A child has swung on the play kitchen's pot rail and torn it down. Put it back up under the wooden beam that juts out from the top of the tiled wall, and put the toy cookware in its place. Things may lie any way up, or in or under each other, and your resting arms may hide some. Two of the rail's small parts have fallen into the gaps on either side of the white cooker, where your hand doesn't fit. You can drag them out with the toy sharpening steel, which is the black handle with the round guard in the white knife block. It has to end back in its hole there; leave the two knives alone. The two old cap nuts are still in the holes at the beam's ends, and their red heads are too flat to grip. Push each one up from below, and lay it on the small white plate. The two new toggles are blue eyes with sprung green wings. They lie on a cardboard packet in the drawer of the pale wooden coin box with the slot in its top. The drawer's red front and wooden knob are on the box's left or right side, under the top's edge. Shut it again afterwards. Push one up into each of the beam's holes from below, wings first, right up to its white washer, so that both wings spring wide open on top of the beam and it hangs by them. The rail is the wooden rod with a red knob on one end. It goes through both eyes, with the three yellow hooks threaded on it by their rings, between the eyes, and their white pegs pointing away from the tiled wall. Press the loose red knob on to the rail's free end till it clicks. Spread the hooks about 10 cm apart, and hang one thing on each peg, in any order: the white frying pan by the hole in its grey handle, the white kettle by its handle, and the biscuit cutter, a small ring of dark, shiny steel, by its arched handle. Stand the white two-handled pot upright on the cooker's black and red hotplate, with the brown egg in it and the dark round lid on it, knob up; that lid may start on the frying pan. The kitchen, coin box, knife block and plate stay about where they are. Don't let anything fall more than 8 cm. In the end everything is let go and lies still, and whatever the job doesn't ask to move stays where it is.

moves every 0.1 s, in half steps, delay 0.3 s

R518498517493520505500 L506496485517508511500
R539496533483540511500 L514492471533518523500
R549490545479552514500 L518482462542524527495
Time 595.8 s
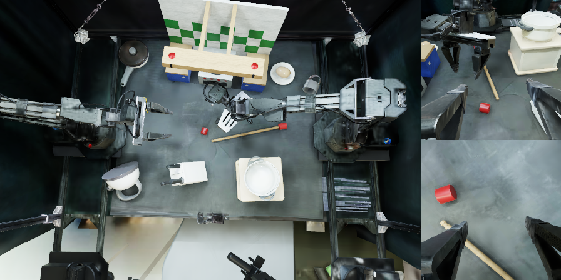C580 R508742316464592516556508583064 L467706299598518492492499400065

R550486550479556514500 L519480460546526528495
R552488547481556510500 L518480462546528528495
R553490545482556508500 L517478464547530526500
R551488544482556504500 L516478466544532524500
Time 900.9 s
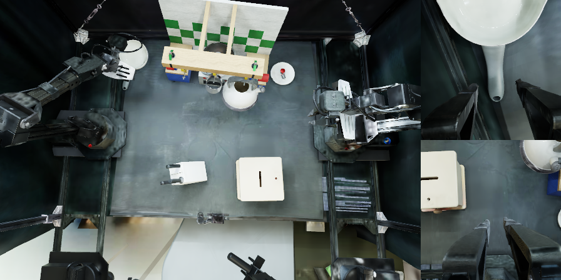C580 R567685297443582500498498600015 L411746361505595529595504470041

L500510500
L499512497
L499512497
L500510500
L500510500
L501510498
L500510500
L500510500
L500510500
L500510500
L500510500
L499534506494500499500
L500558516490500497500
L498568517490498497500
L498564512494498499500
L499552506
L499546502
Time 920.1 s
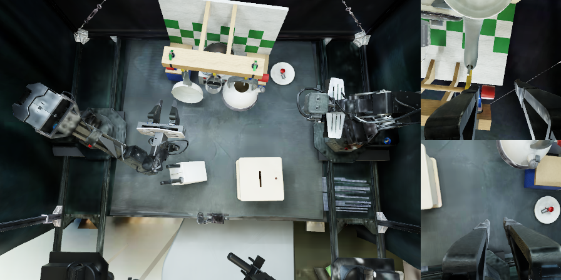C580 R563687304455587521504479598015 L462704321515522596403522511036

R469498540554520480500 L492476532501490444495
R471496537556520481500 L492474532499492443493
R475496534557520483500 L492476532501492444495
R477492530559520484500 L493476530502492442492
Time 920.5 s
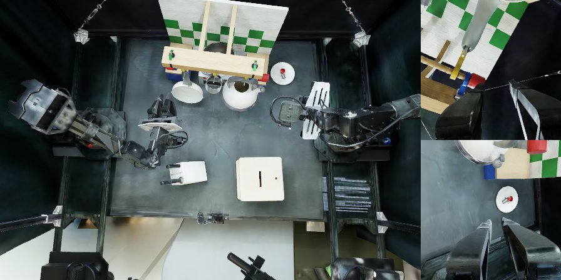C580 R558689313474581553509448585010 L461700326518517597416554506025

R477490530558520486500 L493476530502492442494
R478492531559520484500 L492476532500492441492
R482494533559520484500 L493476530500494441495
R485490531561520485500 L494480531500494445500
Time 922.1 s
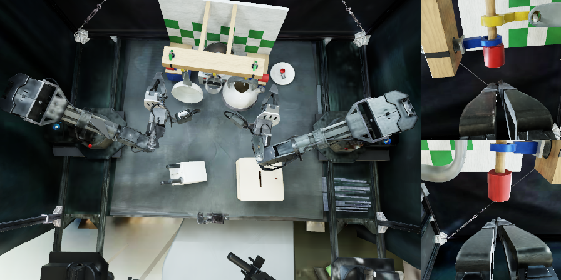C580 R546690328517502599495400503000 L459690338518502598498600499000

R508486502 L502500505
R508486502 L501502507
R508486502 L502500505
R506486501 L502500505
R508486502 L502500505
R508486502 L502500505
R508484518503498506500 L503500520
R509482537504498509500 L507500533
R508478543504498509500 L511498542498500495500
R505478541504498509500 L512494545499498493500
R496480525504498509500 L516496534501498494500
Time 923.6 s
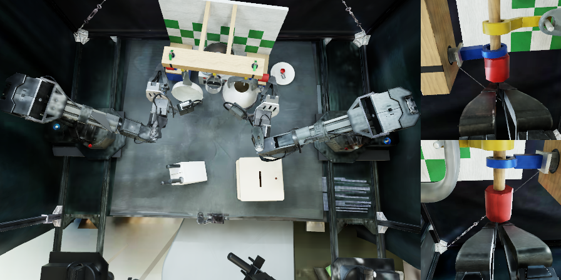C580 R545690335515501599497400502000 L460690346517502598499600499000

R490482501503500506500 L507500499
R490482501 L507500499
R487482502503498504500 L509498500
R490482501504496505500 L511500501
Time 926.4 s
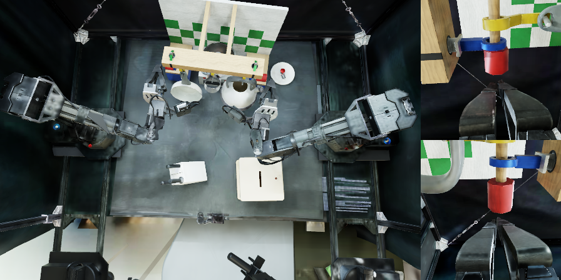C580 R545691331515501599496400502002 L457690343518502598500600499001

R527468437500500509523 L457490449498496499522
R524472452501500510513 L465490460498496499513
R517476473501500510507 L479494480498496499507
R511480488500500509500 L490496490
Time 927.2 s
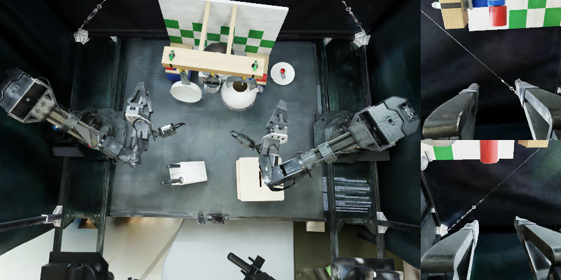C580 R550688313515501599495400502040 L447688327518502598499600498039

R508480498501500510500 L498498499
R506480497501500510500 L498496499
R506482497500498509500 L498498499
R506482497500498509500
R506482497501498507500 L498498499
R505482498502500508500
R507482499502500508500 L498496499
R506482497501500507500
R506482497501498507500
R506482497500498509500
R505482498501500507500
R505482498501500507500
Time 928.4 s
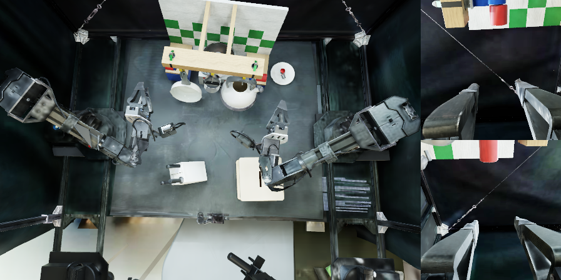C580 R550688313515501599496400502040 L447688327517502599500600498039

R507482499501500507500
R507484499501500507500
R507482499501500507500
R506482497501500507500
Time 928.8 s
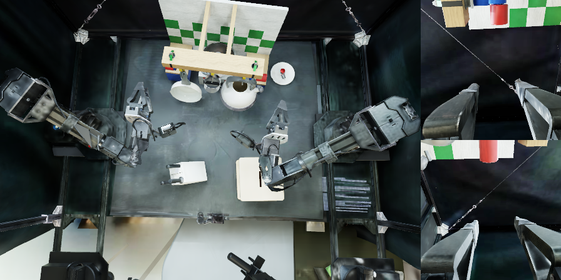C580 R550688313515501599496400502040 L447688327517502599500600498039

R506482497502498508500
R505482498502498508500
R507482499501500507500
R506482497501498507500
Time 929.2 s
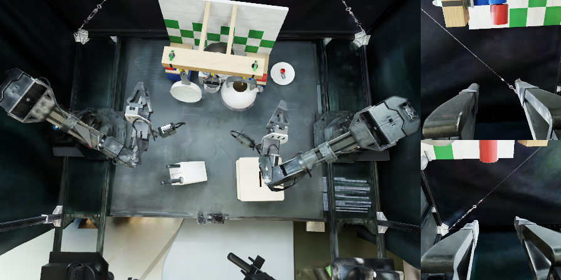C580 R550688313515501599496400502040 L447687327516502599500600498039

R506482497501500507500
R507482499501500507500
R508482498501500507500
R507484499501500507500
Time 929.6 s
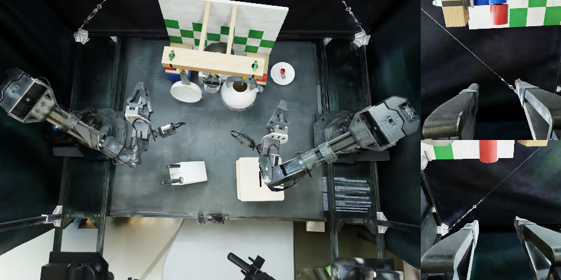C580 R550688313515501599496400502040 L447687327516502599500600498039

R506482497501500507500
R508482498502498508500
R507482499502498508500
R507482499502500508500
done
